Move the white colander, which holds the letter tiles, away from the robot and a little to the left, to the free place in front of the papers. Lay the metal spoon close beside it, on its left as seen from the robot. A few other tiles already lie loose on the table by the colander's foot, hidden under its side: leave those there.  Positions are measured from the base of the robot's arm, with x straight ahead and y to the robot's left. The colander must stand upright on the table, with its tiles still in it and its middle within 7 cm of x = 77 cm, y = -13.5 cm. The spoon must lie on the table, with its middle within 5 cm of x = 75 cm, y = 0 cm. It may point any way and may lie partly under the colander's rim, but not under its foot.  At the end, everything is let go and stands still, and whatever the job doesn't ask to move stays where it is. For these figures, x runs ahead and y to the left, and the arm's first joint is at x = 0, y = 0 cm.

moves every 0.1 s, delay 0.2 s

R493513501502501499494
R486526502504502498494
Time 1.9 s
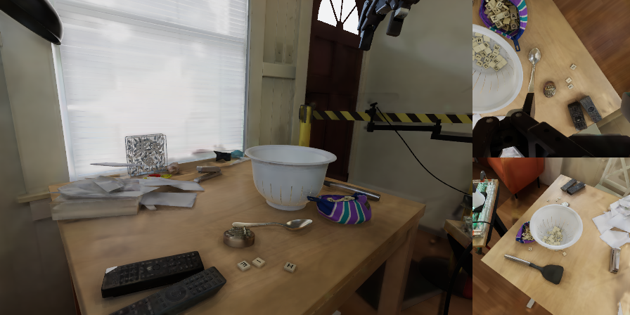C514 R567477381483598492502492400088e682408327

R485528502505502498500
R481535503506503497493
R479538505507503497493
R477541506508504497495
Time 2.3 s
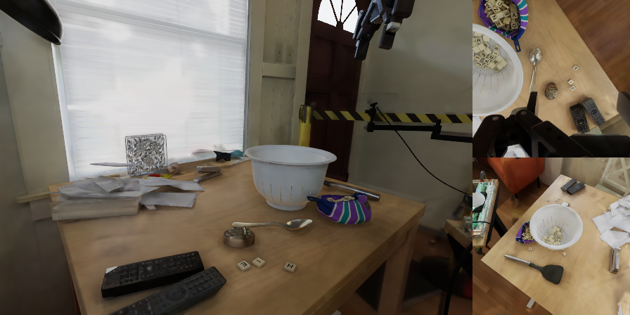C514 R564483381484599493502493400081e679407328

R475544506509504497492
R475544506509504497492
R475544506509504497495
R482531505507503498500
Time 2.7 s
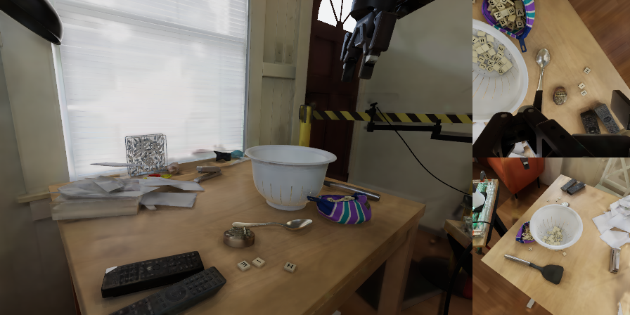C514 R558495381487599500499500400069e671404329

R482531506507503498492
R480532506507504498492
R477538507508504498495
R482530505506503498500
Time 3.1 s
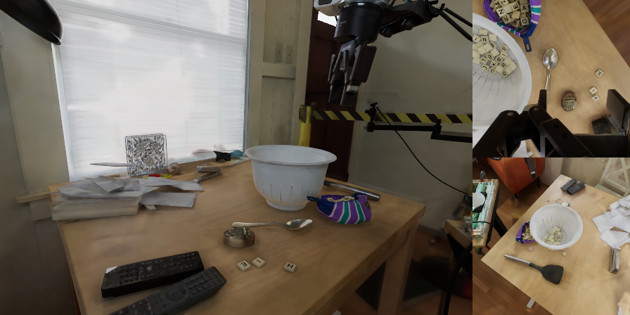C514 R552506382490599506497505400061e661402331

R481532506507503498493
R480533507507503498492
R476537508508504498494
R480528507506503499500
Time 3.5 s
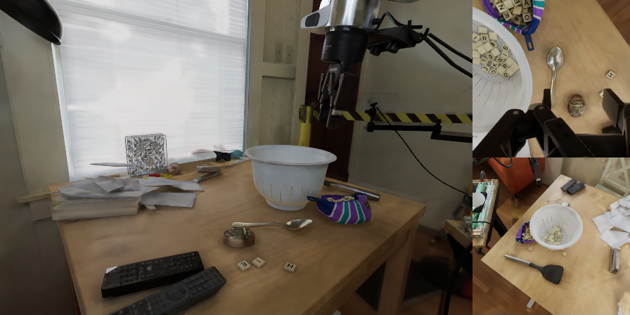C514 R547516382493599511495511401054e651402333

R478530508506503499492
R476532509507504498492
R473537510508504498495
R478528508506503499500
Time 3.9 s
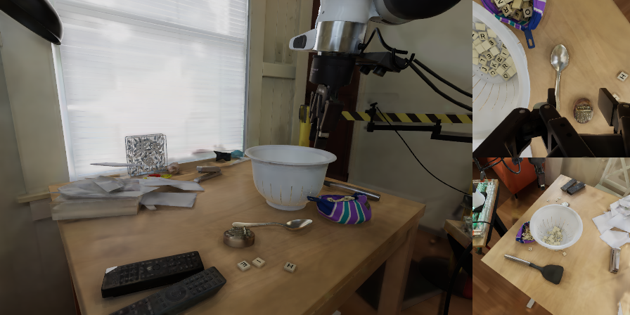C514 R543526383496599517493516402046e641402336

R476531508506503499493
R475533509507503499493
R472538509508504499493
R477529506506503499500
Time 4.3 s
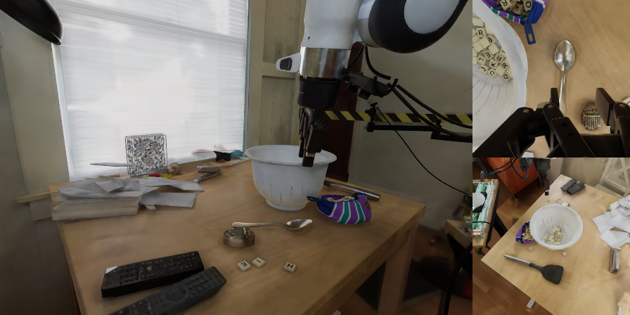C514 R538536384499597522492522403040e630405339

R476532505505503499492
R474534506506503499492
R473536506506503499495
R477530505505502500500
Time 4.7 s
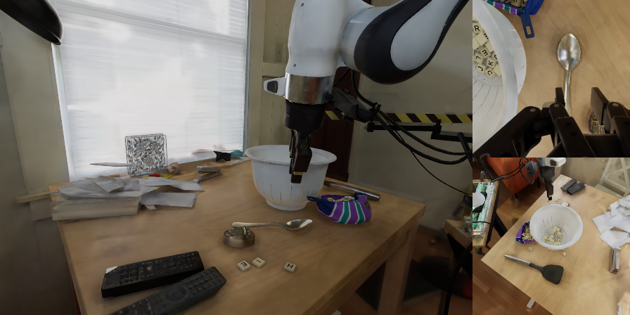C514 R533546385502596528490528404030e619409341

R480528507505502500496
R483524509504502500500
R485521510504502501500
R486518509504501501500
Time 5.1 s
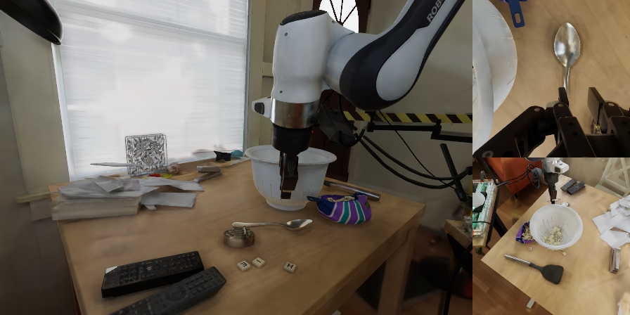C514 R529555386504595531489531406025e609414343

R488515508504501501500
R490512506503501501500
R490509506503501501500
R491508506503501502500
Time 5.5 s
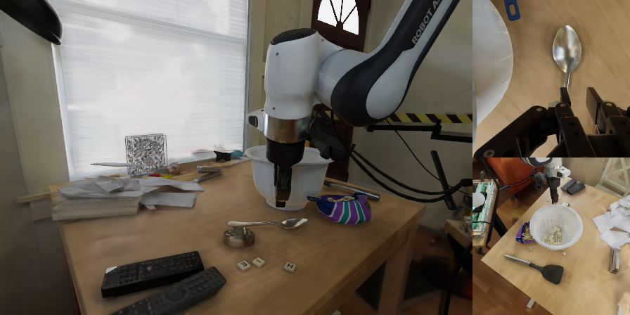C514 R527561387506594533489533406024e604418344

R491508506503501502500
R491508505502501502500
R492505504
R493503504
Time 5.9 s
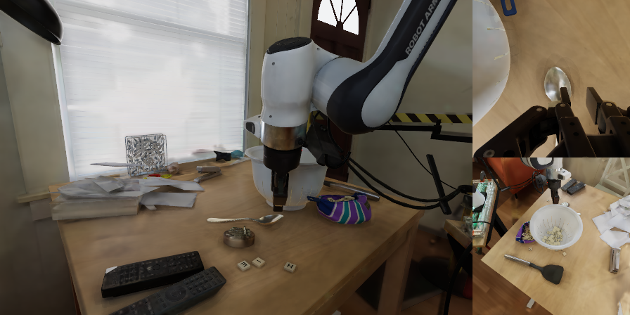C514 R526564388506594534488534407024e601420345

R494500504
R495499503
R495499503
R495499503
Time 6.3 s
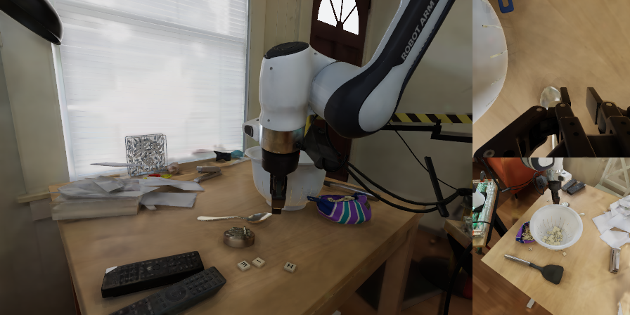C514 R525565388506594534488534407024e600421345

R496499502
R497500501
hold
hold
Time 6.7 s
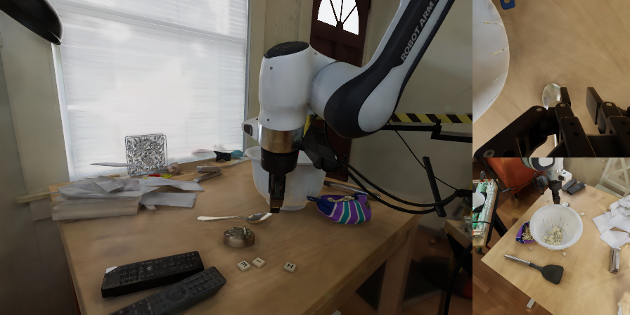C514 R524565389505594535487535407024e600421345

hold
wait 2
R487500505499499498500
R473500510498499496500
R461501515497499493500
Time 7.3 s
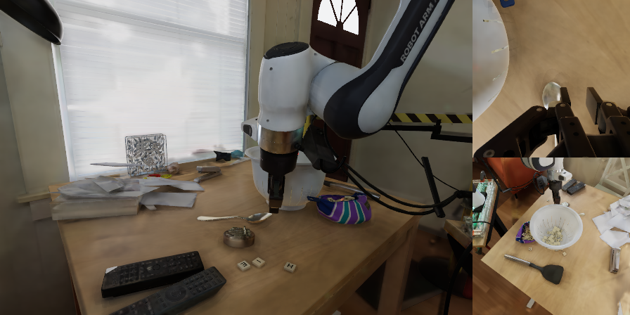C514 R523565389505593535487536407024e599422345

R458504515495499491500
R459506513494499491500
R470507509495499492500
R475507507495499493500
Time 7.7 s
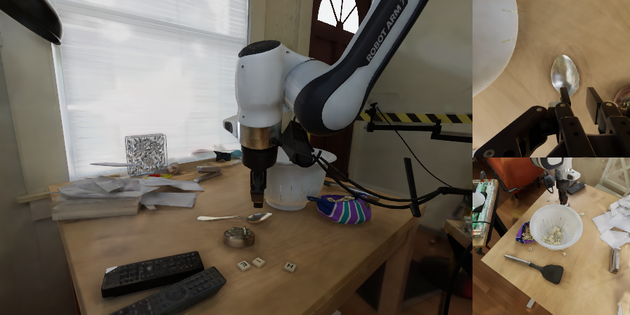C514 R513564394507593536488536408024e594426346

R480506504494499493500
R482504502494499494500
R484503502494499494500
R487502501494499495500
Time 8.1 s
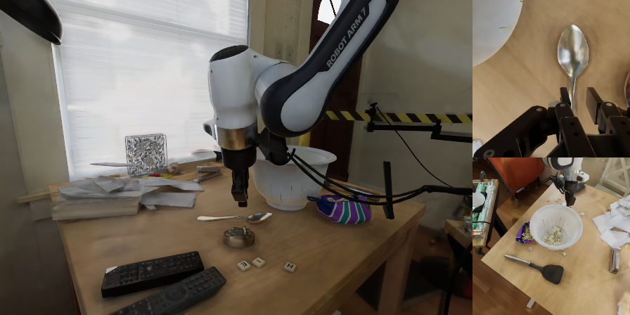C514 R505565397511593535490536407024e589433348

R490502499494499495500
R492502498494499495500
R493502497494499495500
R493502497493500495500
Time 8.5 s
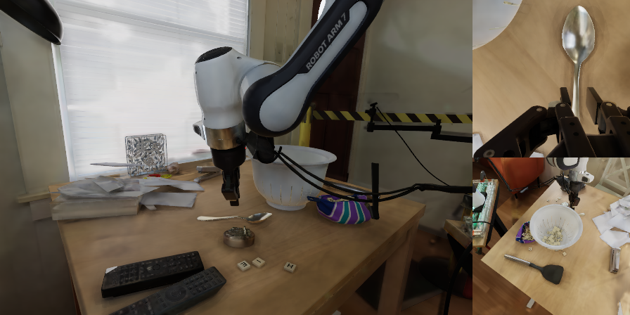C514 R500566399513593534491536407024e586437349

R494501497493500496500
R497501496494499496500
R500501495494499497500
R503501493494499497500
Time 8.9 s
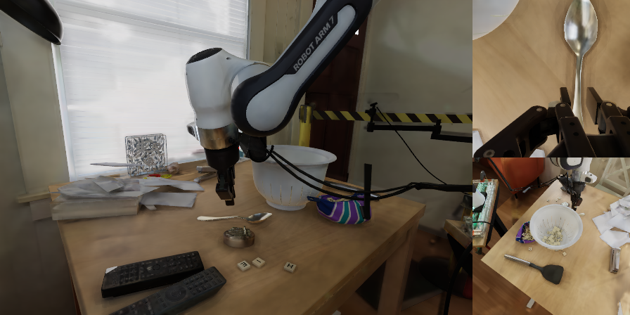C514 R498566400515593534491535407024e584440350

R504500493494499497500
R504500493494499497500
R504500493494499497500
R503499495495500497500
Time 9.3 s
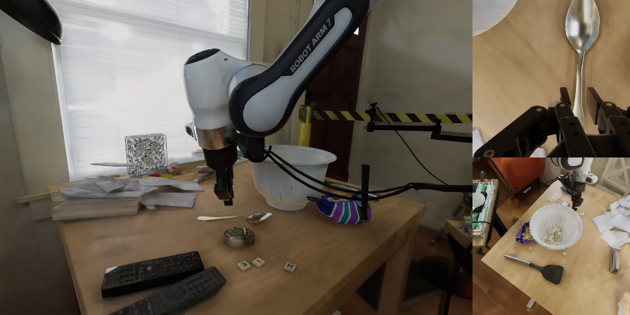C514 R497566401515593533491535407024e584441350

R502499497497500498500
R501500498
hold
hold
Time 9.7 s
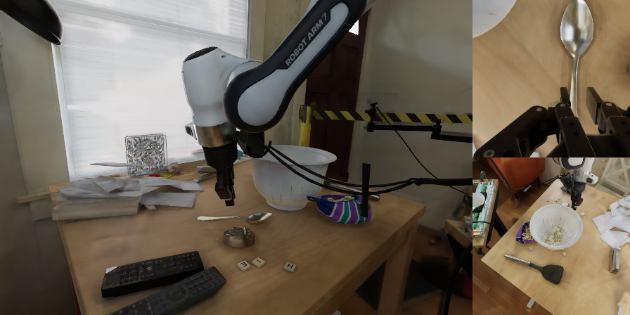C514 R498566399517594529492531405024e584441351

hold
hold
hold
hold
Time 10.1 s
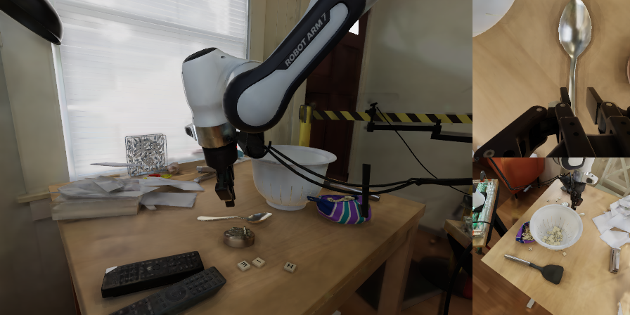C514 R498566399517594529493530405024e584441351

R502508502500499500500
R503516502
R505525505
R505531509
R502530511
R500526512501498503500
R498518510502498503500
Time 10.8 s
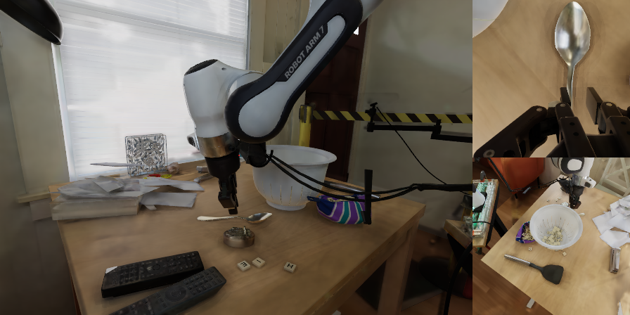C514 R500572399520594528493530405024e583444352

R496512509502498503500
R495506507502498502500
R495502506502498502500
R495501506502498502500
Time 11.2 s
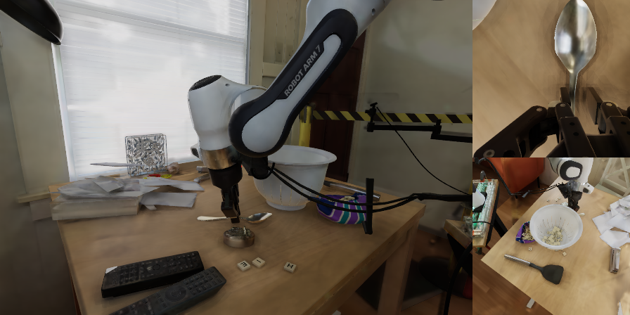C514 R501578401519594527493529405024e581447353

R496500505502498502500
R497501505502498502500
R497501505502498502500
R498501505502498502476
R499501504502498501476
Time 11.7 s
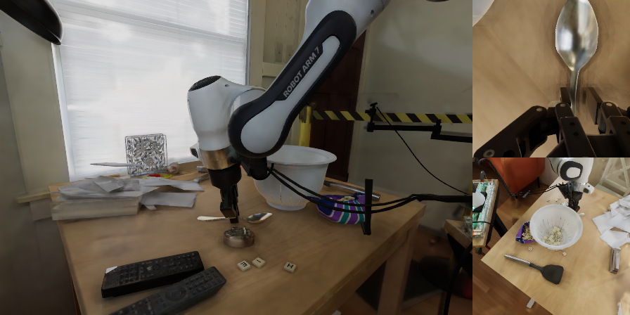C514 R501579401519594528493529405024e581447353

R500500501501499501480
R501500499501500500490
R502500499500500500493
R502500499500500500493
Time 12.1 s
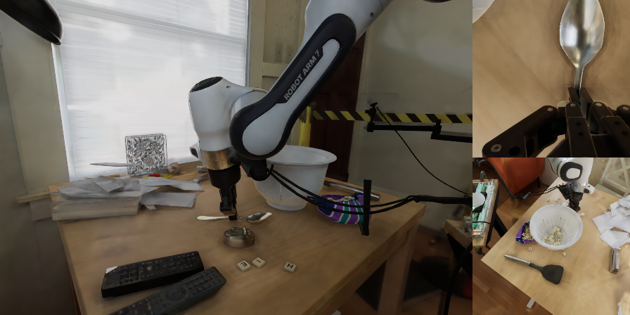C514 R500579402517594529494530405007e581447353

R502500499500500500493
R502500499
R502500499
R502500499
R502500499
R501494497
R500489495
R498478492
R496467490
R495457488
